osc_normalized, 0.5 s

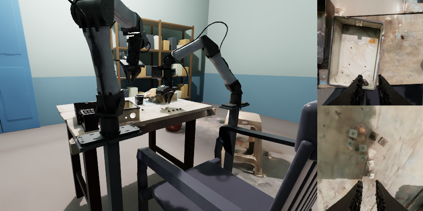R 251 -62 40, 0 -1 -100, 93 36 0, 19. L 203 215 185, 36 -1 -93, -6 -100 -1, 22. Camera -519 575 245, 78 -58 -23, -59 -81 0

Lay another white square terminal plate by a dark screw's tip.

[0.014, -0.005, -0.091, -0.007, -0.002, -0.021, 0.59, 0.000, 0.000, 0.000, 0.000, 0.000, 0.000, 0.56]
